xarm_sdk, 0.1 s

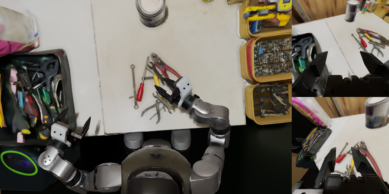R 272 -14 170, 52 76 -40, 59 -65 -48, 37. L 163 279 181, 75 -31 -59, -37 -93 3, 82. Camera 292 -7 874, -9 6 -99, 0 -100 -6
right.set_servo_cartesian([271.7, -14.3, 169.8, -130.0, -51.6, -1.2])
right.set_gripper_position(380)
left.set_servo_cartesian([162.5, 278.5, 180.7, 177.6, -53.9, -19.5])
left.set_gripper_position(850)

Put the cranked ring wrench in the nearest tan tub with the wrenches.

right.set_servo_cartesian([273.8, 6.8, 149.7, -136.5, -47.6, 3.6])
right.set_gripper_position(375)
